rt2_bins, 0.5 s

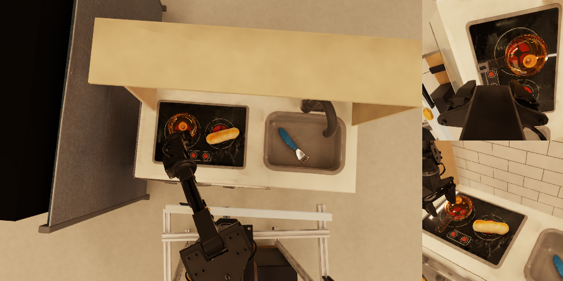R 230 128 104, -1 0 -100, 98 -19 -1, 51. Camera 196 49 914, 8 1 -100, 7 -100 -1

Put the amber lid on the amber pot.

0 122 127 128 128 128 128 17
